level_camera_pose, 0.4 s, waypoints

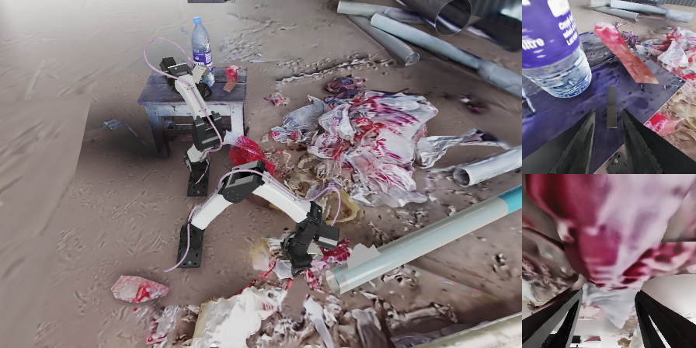R 97 1061 707, -23 97 -8, 35 0 -94, 66. L -229 731 1318, 49 54 69, 82 0 -58, 34. Camera 1075, 0 67 74, 100 1 0
R524765427477597492535500406066 L443683580549554569582500442034

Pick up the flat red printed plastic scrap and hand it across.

R523756430479597492536500407054 L444679579556542572579499439034
